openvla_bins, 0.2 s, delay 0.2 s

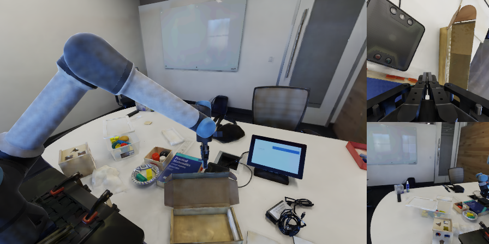R 103 202 705, 2 100 -7, 0 -7 -100, 1. Camera 664, -3 -89 -46

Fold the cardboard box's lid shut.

127 128 128 128 128 128 0
